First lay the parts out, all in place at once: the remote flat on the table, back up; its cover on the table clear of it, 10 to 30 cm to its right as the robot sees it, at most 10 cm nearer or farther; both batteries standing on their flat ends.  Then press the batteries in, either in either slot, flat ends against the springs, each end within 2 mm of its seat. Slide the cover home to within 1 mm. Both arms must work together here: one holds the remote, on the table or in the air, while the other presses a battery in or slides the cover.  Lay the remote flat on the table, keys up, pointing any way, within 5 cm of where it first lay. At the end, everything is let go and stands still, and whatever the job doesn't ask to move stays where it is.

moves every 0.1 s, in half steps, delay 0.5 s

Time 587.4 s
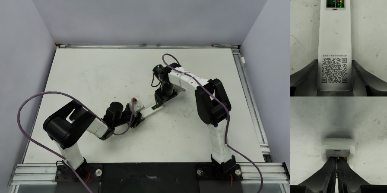C559 R520734375500600499553499415000 L499735362577540549554499416036

R500516498
R500516498
R500516498
R502520494
R502522492
R502522492
R502522492
R502522492
R502522492
R502522492
R502522492
R502522492
R502522492
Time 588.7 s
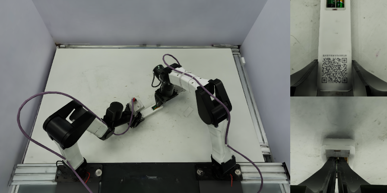C559 R520734375499600500552500415000 L499735362577540549554499416036

R502522492
R502522492
R502522492
R502522492
R502522492498496496500
R502486492498496496500
R502452492
R517418491498494496500
R530386494498492496500
R559402490500486496536
R585424483500482498536
R607444483502480498531
R589454484502482498500
R581460487504478500500
R579466489506476500500
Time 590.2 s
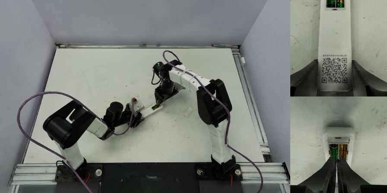C559 R521727375500600498555499416005 L499735362577540549554499416036

R591470486506474500500
R574466495510478503500
R576466503512478503500
R568470502514476503500
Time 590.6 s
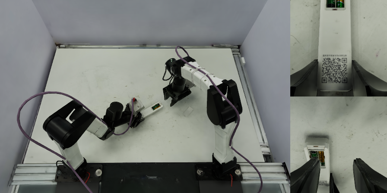C559 R534725375500600496557497418036 L499735362577540549554499416036

R568474500512476503500
R564474502512478501500
R548470507512484501500
R530480506512486501500
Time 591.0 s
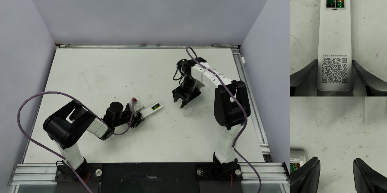C559 R548725372501600494563495423036 L499735362577540549554499416036

R518488503512488501500
R514492503512490501500
R512490507512492501500
R511486511514494501500
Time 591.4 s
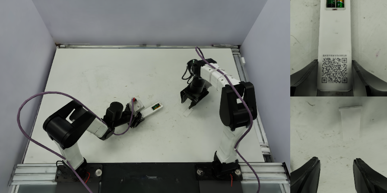C559 R557726372500600494569495428036 L499735362577540549554499416036

R511486513514494501500
R511488509512496501500
R511488511512496501500
R509484511510496499500
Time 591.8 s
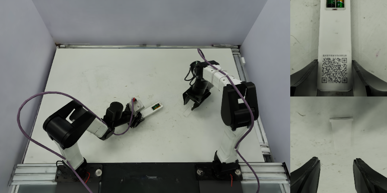C559 R558729370500600493571495430036 L499735362577540549554499416036

R507478510510496499500
R505476510510496499500
R507476508510496499500
R507476508510496499500
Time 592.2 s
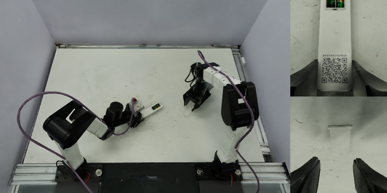C559 R559732371500600494572496431036 L499735362577540549554499416036

R508476506508498499500
R508476506508498499500
R506478506508498499500
R504486504
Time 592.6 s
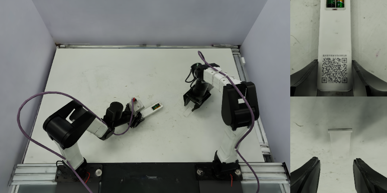C559 R559732371500600495572497431036 L499735362577540549554499416036

R502494500
hold
hold
hold
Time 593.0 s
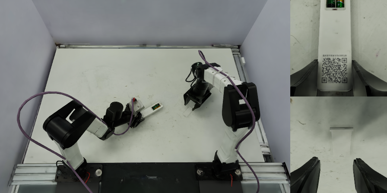C559 R560730372500600499573499432036 L499735362577540549554499416036

R495520490
R491532481498498500500
R487542477
R489532487500498502500
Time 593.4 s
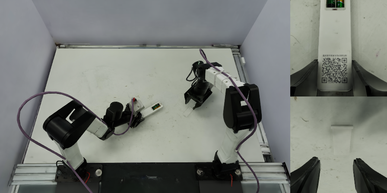C559 R560729372500600500574500432036 L499735362577540549554499416036

R486526499
R484524505506498502500
R484526501
R484524499
R486524501
R488524503
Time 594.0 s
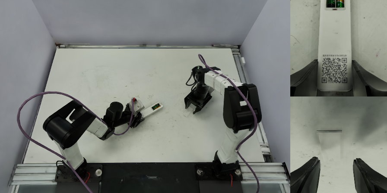C559 R561734368501600497574497432036 L499735362577540549554499416036

R488528503
R488526501
R488522499
R488520497
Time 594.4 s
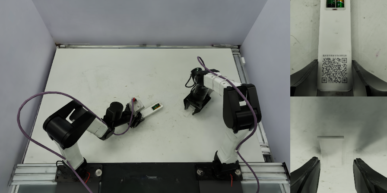C559 R560737368501600498574499433036 L499735362577540549554499416036

R488518497
R490518495
R490518495
R492518494
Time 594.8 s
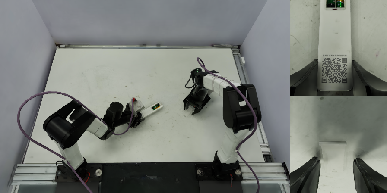C559 R560738369500600500574500433036 L499735362577540549554499416036

R494516496
R496512496
R496510496
R496510496
R496510496
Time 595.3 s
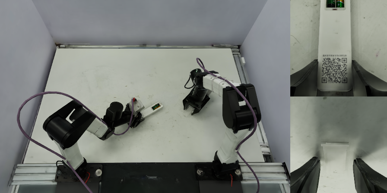C559 R559739368500600500575500434036 L499735362577540549554499416036

R496510496
R496510496
R496510496
R496510496
R496510496
R496510496
R496510496496500500472
R496510496496500500472
R496510498498500500479
R494510500498500502486
R494510500498500502486
R494510500498502502486
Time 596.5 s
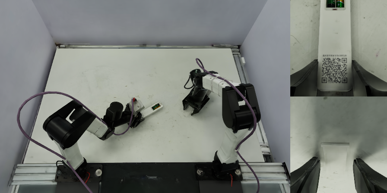C559 R559739368501600500575500434029 L499735362577540549554499416036

R494510500
R494510500
R494510500
R494510500
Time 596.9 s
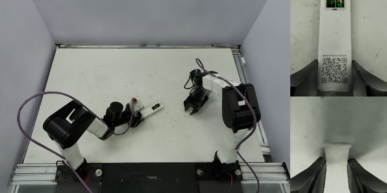C559 R560739368501600500575499434023 L499735362577540549554499416036

R494510500
R494510500
R494510500
R494510500
R494510500
R494510500
R494510500
R494510500
R494510500
R494480500
R494450500
R492418501
R492390503
R470390506502508502490
R448398503502512502490
R440416498502514504490
R430436502502518504490
R428456503500524504490
R419466509500528504490
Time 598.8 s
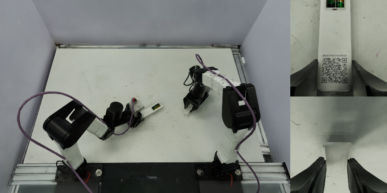C559 R558731370501600499575499434023 L499735362577540549554499416036

R411478512498528504490
R409484514498530504490
R413484515498530504490
R417488515498530504490
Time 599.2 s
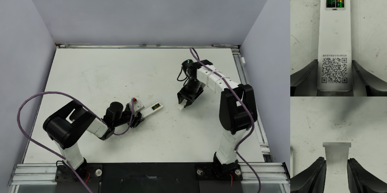C559 R547723371500600501572501430023 L499735362577540549554499416036

R427494513498528504490
R439498510498524502490
R462496506498520502490
R480500503498514502490
